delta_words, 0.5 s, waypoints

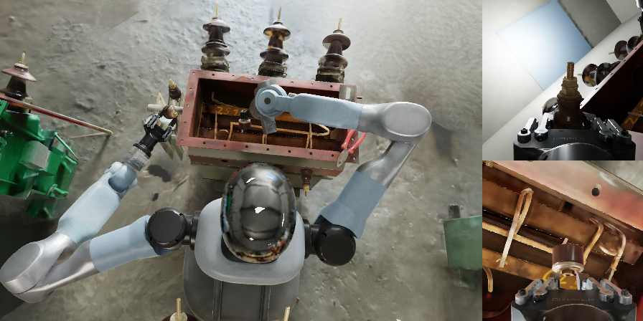R 31 1031 497, -25 93 26, -93 -16 -32, 24. L -236 954 486, 50 7 86, 65 63 -43, 41. Camera 1701, 1 95 30, 100 -2 0

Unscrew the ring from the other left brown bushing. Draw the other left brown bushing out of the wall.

R left 11 up 7 away 11 tipaway 4 ccw 5 tipleft 2 close 24 L left 18 up 3 away 26 tipnear 5 cw 3 tipright 3 close 41
